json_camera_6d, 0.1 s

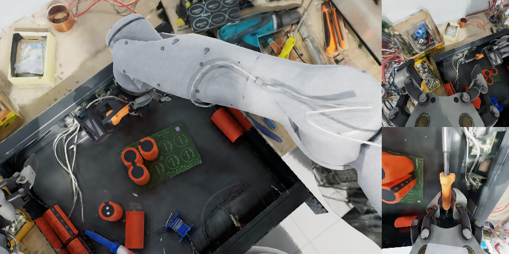R -127 -45 904, -21 31 93, -63 -77 11, 20. L -319 67 708, -23 -63 74, 96 -29 4, 121. Camera 920, 0 -24 -97
{"right": {"position": [-0.127, -0.045, 0.904], "rotation": [-0.750, 0.559, -0.353, -0.627, -0.771, 0.111], "gripper": 0.020}, "left": {"position": [-0.319, 0.067, 0.708], "rotation": [-0.191, -0.717, -0.671, 0.955, -0.293, 0.041], "gripper": 0.121}}

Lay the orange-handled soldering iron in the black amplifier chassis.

{"right": {"position": [-0.126, -0.040, 0.915], "rotation": [-0.750, 0.563, -0.348, -0.630, -0.768, 0.115], "gripper": 0.000}, "left": {"position": [-0.319, 0.067, 0.708], "rotation": [-0.191, -0.717, -0.671, 0.955, -0.293, 0.041], "gripper": 0.121}}
